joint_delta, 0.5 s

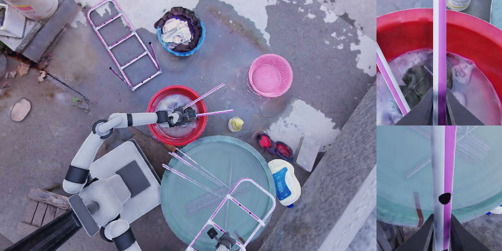R joints -52 84 -47 -70 -13 -42 -53, 411 -546 380, 29 1 -96, 91 31 28, 16. L joints -77 30 -76 -66 89 39 1, 595 131 339, 50 -23 -84, -43 -90 -1, 12. Camera 523 29 1664, 3 4 -100, 83 -55 1

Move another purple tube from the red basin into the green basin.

R500500500500500500500484 L457457452340613544653488
